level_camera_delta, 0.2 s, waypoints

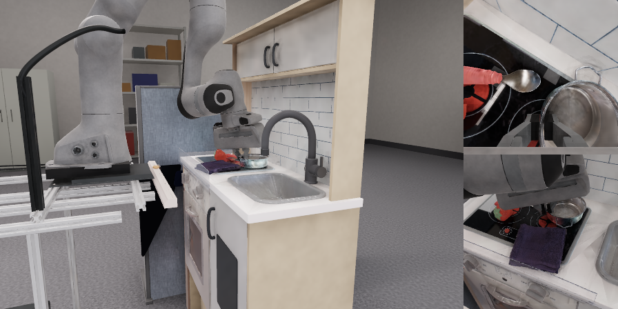R 36 193 1034, 19 98 2, 76 -13 -63, 5. Camera 215, 0 17 98, 100 0 0

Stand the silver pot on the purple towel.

R500500500500500500495
